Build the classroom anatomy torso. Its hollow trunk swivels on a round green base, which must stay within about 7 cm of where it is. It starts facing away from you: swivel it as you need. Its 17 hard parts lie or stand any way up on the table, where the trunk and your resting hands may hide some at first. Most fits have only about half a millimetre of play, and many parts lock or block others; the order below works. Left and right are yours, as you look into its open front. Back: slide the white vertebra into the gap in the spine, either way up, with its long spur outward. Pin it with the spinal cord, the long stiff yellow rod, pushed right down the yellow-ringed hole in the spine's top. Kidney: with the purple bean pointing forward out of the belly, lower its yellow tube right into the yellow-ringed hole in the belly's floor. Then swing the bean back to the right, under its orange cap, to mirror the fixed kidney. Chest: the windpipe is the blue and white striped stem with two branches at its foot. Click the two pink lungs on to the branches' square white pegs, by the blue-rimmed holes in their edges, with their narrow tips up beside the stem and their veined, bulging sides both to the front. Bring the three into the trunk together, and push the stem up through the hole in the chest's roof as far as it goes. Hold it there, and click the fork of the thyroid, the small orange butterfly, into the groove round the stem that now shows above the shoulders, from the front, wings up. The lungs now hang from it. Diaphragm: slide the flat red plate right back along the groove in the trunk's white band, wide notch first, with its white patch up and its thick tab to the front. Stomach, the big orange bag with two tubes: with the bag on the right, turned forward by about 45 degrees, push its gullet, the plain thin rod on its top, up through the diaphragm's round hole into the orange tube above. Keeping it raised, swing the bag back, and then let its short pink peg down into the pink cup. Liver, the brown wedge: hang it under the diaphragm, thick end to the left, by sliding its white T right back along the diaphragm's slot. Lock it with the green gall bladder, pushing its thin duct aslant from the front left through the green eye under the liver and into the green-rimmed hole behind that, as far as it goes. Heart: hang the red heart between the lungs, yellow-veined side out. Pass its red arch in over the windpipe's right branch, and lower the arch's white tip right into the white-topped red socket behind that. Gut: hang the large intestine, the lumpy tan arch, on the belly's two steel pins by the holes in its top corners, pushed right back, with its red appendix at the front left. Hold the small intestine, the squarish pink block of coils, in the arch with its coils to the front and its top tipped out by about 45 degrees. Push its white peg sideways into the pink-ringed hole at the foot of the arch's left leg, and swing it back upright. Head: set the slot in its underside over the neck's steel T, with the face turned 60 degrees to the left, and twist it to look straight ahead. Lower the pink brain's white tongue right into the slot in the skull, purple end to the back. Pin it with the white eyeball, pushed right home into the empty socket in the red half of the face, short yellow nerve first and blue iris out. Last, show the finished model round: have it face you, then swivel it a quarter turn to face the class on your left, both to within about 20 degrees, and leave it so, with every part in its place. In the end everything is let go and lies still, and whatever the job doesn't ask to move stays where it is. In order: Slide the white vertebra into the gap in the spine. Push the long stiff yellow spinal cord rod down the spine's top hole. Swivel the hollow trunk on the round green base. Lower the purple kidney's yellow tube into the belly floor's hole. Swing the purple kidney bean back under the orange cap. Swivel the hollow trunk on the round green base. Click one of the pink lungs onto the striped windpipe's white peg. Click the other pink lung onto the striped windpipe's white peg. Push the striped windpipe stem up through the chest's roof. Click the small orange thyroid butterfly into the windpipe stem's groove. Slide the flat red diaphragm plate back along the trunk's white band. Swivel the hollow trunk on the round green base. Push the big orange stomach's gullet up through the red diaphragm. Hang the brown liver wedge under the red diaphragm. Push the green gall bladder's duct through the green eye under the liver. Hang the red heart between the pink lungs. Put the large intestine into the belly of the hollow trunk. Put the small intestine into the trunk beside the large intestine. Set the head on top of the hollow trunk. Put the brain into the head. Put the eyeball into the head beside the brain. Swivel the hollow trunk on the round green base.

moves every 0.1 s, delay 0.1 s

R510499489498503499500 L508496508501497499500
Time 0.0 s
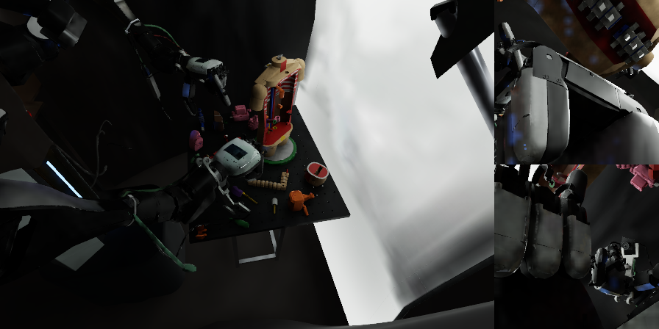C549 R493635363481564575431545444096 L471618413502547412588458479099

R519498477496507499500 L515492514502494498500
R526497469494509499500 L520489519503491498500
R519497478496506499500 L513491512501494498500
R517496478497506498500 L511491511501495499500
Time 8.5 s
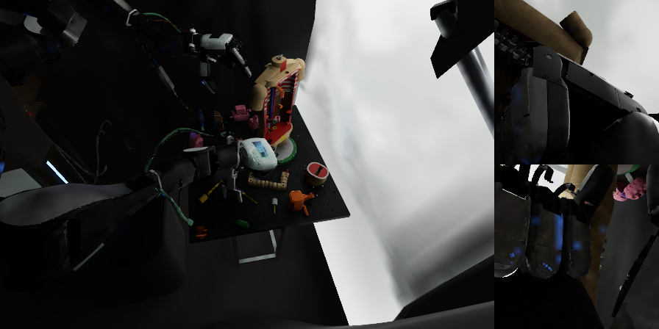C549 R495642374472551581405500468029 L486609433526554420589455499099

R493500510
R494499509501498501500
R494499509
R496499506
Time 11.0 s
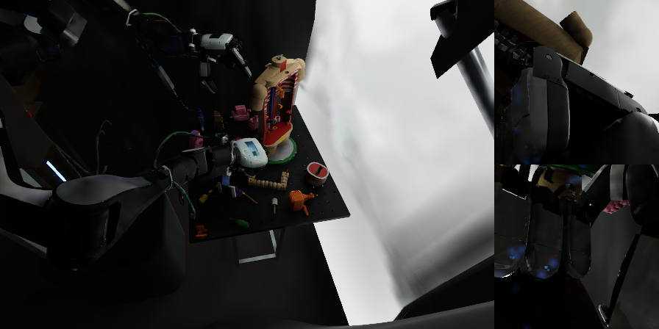C549 R490652385469549581406499465009 L486609433526554420589455499099

R500494500
R500488499
R503472493
R506458486
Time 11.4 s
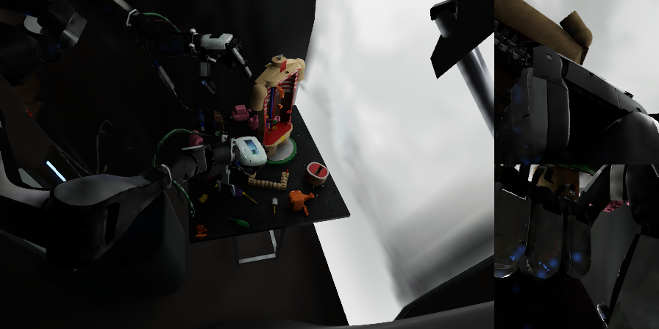C549 R489650385468550580407498464009 L486609433526554420589455499099

R508467488
R506485492
R502498496
hold
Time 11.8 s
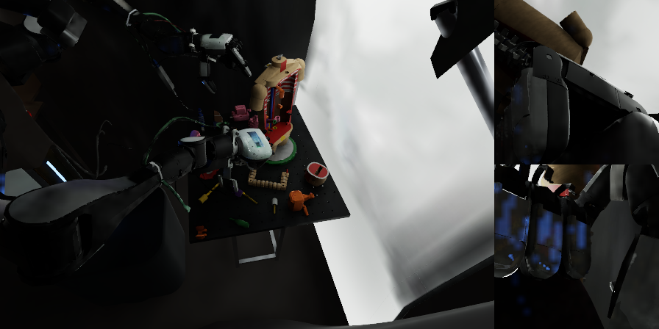C549 R492640381470550581406500466009 L486609433526554420589455499099

hold
hold
L508492506504500494460
L517484512509501488460
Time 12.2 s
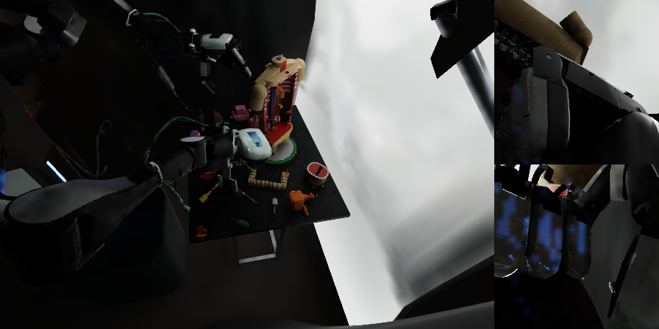C549 R492640381470549581406499465009 L486609433527554420589454498094

L522478515511501485470
L522478517511501484487
L520478516511501485500
L518478516511500485500
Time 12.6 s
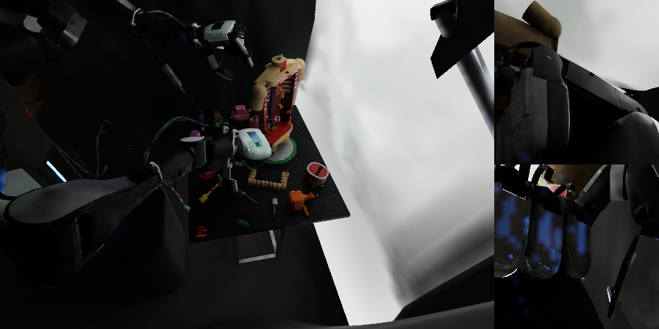C549 R492640381470549581406499465009 L494601438536559428578439488059

L517477514511501485500
L516478514511501485500
R489495491495499497494 L514479513511501486500
R479490481491497494494 L513481512511501487500
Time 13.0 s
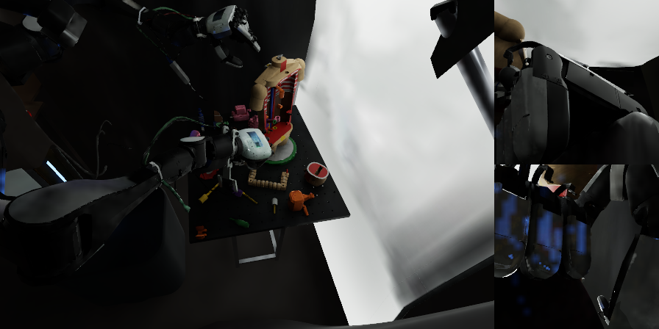C549 R491640381470551580406499465009 L500593443547562437564427477059

R479488483493498495494 L509486509508500491500
R485490489492498493494 L509485509508500490500
R485493495489497491494 L510482510511501488500
R486495503487495491494 L510480511513501486500
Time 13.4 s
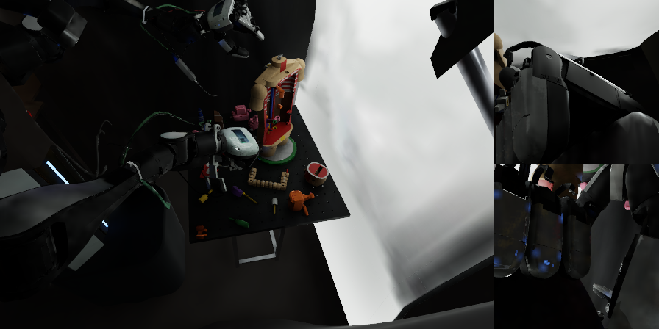C549 R484638375472565570408503461009 L503587447555562445553422466059

R487497509487494492494 L510480512513501486500
R491497515488494492494 L509482511513502487500
R493497517488493492494 L508482510513501487500
R496497519488493491494 L507484510514501487500
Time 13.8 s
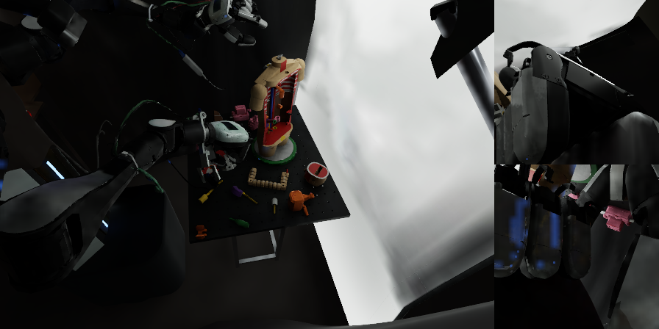C549 R481637376476582553412505453009 L507579451566560455537422450059

R498497520488493491494 L506485509514502488500
R499497521487493492494 L506487510515501489500
R500496522487494492494 L506487510515501489500
R501494523487494491494 L505489510515501489500
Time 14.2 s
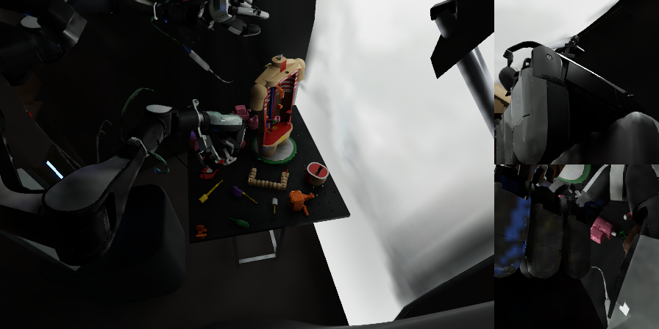C549 R481636381483593533417505444009 L509574454574557465524429434059

R501493525487493491494 L505491510515501489500
R501491527488493491494 L504494510516502490500
R502489528488494491494 L504495509516502491500
R503487529488494491494 L504497511516501492500
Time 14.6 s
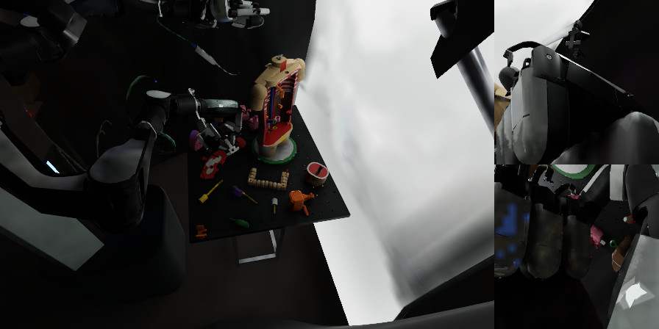C549 R482633388494599512423503436009 L510571458581553475513443419059

R503486530487494491494 L503499511517501493500
R504484531487494490494 L503502512517501493500
R504482532488494490494 L503503513517501494500
R504479534488494489494 L503507515518501496500
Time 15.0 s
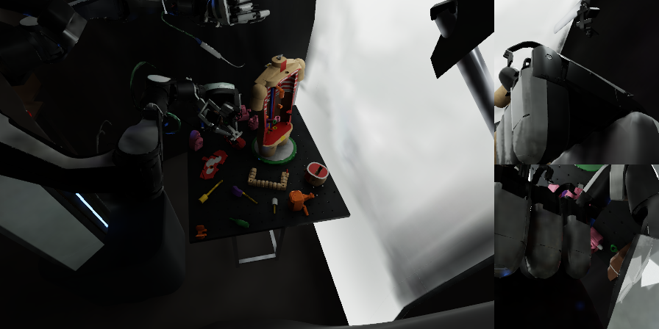C549 R485628397507599492429500430009 L511572462586549486506463407059

R505477535488495489494 L503508516518501496500
R502486524494497494494 L502505510510501498500
R504485523495497494494 L501506510509501499500
R508479524491497491494 L501509512513501499500
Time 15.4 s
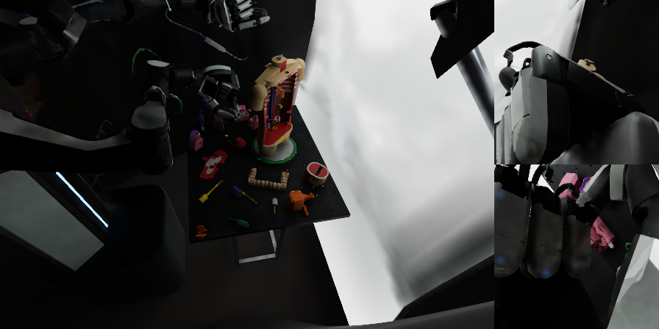C549 R486621408520596479434498425009 L512575467587548494504482402059

R508481521493499492494 L501510512512500499500
R509479524495499492494 L501509514510500500500
R513477525493498491494 L500512514511501501500
R515476524494498491494 L500513515512501501500
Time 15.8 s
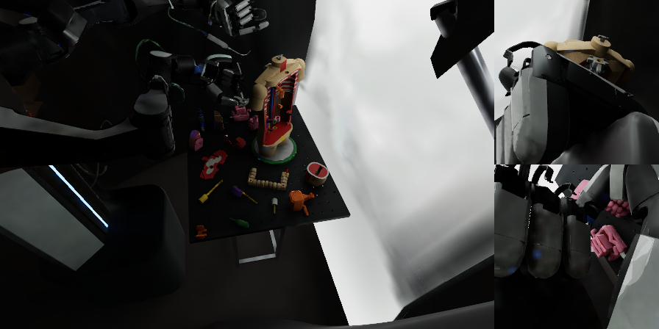C549 R491613415531590469435496424009 L512579471588548501502498400059

R516477520496499492494 L499513515511500502500
R516480515497500493494 L499512513509500503500
R516483511497501494494 L499510511507500502500
R514486508498501495494 L499507510506500501500
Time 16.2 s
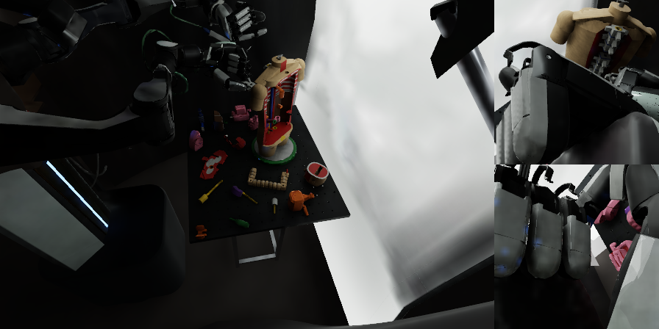C549 R497606421540584464436497423009 L511584477586550508502513401059

R511489507498501496494 L499506508505500502500
R508491506499500497494 L499504506503500501500
R506494501 L500502502
R506496497
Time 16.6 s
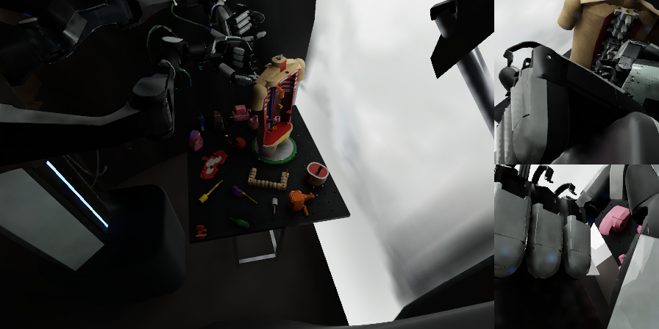C549 R500603423543582461435498424009 L511586479585551511501518402059

R507497495
R506497495
R506497495
R505497496
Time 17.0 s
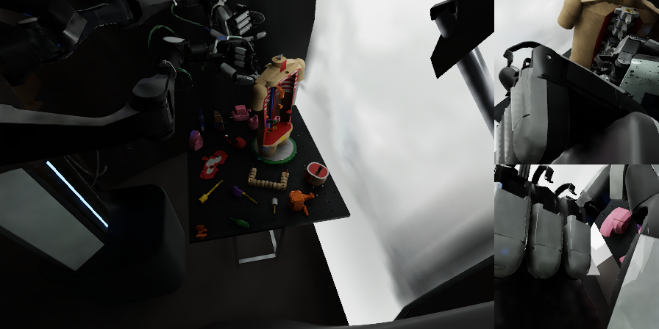C549 R502602423543582462436498423009 L511587479585551511501518402059

R505498497
R504498497
R503498497
R502498498
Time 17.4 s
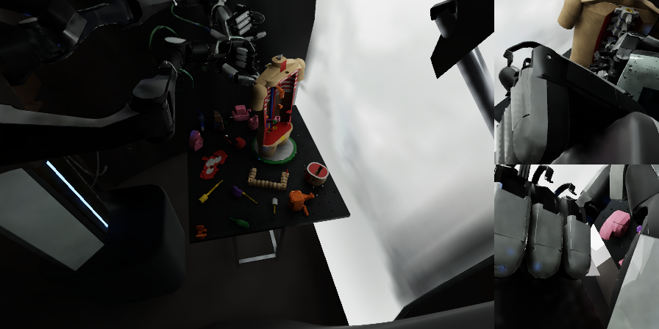C549 R503602422543582462436498423009 L511587479585551511501518402059

R502498499
R502498500
R502497500
R501498499
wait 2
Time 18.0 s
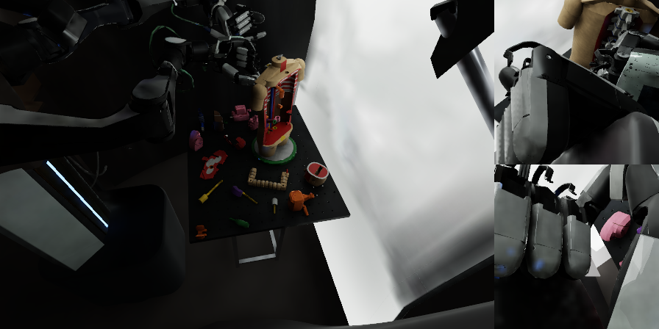C549 R503602422544581462436499423009 L511587479585551511501518402059

hold
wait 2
L494508500495499505500
L487517500489498511500
L483527500489498515500
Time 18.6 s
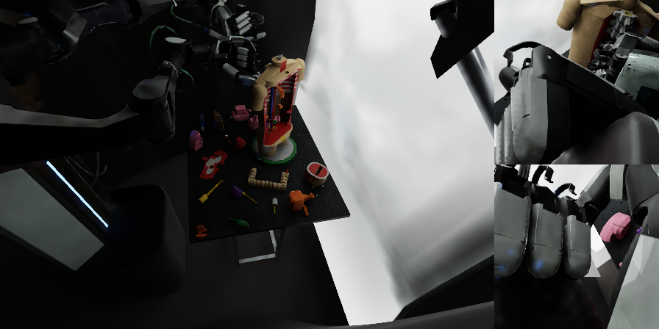C549 R503602422544581462436499423009 L510588479583555509501513401059

L481532501492498517500
L480534500495499518500
L480534498496499517500
L487522499497499511500
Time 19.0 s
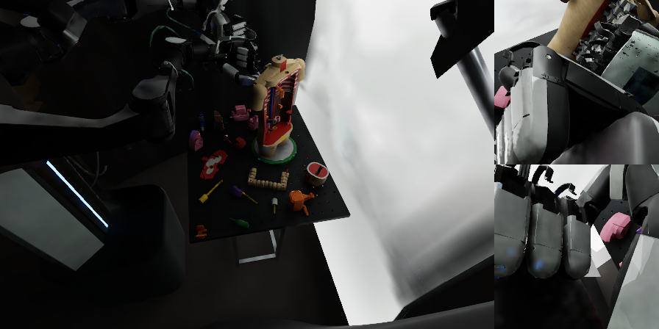C549 R503602422544581462436499423009 L503600479568573503503502400059

L486522498497499512500
L484526496496499514500
L487521497498500511500
L487522492497501511500
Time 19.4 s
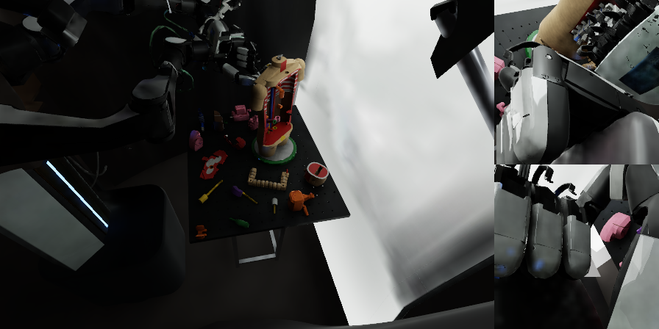C549 R503602422544581462436499423009 L498609478554584501504498400059

L485525486494500514500
L487522488496501512500
L488520482495502510500
L488522478492501511500
